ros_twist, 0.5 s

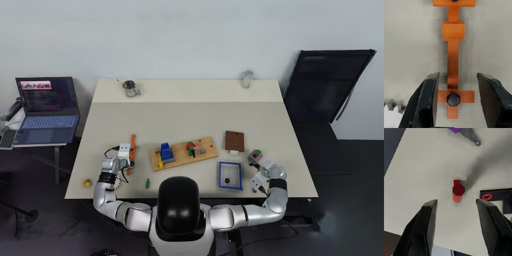R 235 -385 73, 17 -23 -96, 78 62 -1, 37. L 316 267 45, 45 -4 -89, -6 -100 1, 35. Camera -180 -18 1068, 57 -2 -82, 0 -100 2

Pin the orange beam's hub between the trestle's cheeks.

right_twist: {linear: {x: 0.024, y: -0.023, z: -0.041}, angular: {x: -0.04, y: -0.02, z: 0.06}}
right_gripper: {position: 0.038}
left_twist: {linear: {x: 0.024, y: 0.006, z: -0.039}, angular: {x: 0.00, y: -0.05, z: 0.02}}
left_gripper: {position: 0.036}
